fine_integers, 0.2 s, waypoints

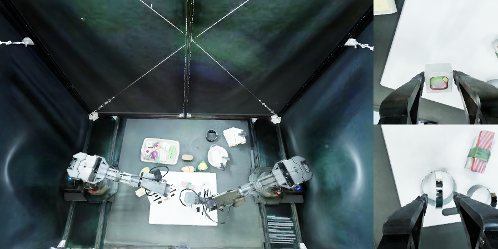R -107 -72 115, 5 34 -94, 99 -14 1, 35. L -75 98 77, 0 0 -100, 48 -88 0, 36. Camera -211 12 1240, 43 -2 -90, 1 -100 2
-10697,-7186,11476,-21788,-18974,-3947,3503,-7484,9787,7664,30453,7697,-43,3580

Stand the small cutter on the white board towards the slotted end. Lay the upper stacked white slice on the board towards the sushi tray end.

-10694,-7177,11484,-21788,-18971,-3948,3624,-8400,10230,6535,30520,8042,124,2500
